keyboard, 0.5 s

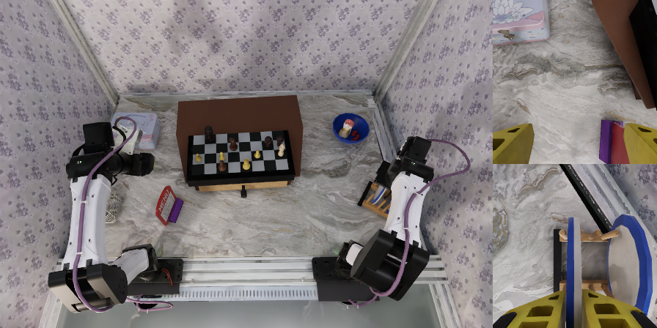R 435 815 408, 24 90 36, 83 0 -55, 8. L -331 739 443, 9 82 56, 99 0 -14, 59. Camera 974, -1 86 50, 100 1 0

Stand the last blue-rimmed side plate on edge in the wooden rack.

R> f13 w1 x8
